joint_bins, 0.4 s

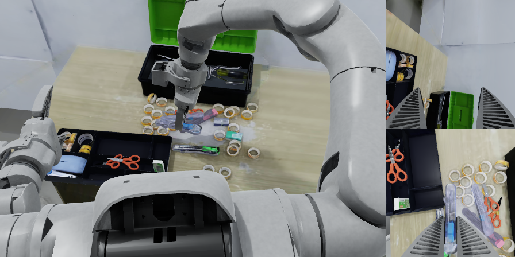R joints 21 -13 -125 -75 81 -51 31, 555 -31 89, 5 13 -99, 95 -31 0, 22. L joints 126 -12 -10 -167 -96 12 56, 440 266 277, 93 3 -36, 36 2 93, 119. Camera -169 -13 903, 65 -5 -76, -8 -100 0

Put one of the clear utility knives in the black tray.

114 173 146 172 117 124 143 41 128 128 128 128 128 128 128 253
